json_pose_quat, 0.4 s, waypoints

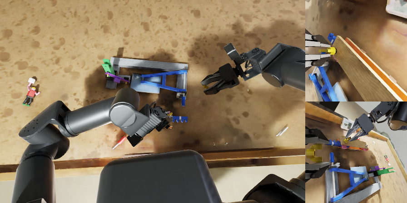R 406 -257 150, -18 81 -55, 92 -6 -39, 43. L 313 -85 100, 25 -42 -87, 85 52 -1, 17. Camera 146 -2 848, 30 -4 -95, -11 -99 0
{"right": {"position": [0.406, -0.257, 0.150], "rotation": [0.428, -0.701, -0.535, -0.199], "gripper": 0.043}, "left": {"position": [0.313, -0.085, 0.100], "rotation": [0.220, 0.471, 0.845, -0.127], "gripper": 0.017}}

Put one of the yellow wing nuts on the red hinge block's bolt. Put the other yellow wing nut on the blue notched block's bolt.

{"right": {"position": [0.405, -0.254, 0.151], "rotation": [0.427, -0.693, -0.542, -0.210], "gripper": 0.029}, "left": {"position": [0.312, -0.082, 0.106], "rotation": [0.220, 0.471, 0.845, -0.126], "gripper": 0.020}}
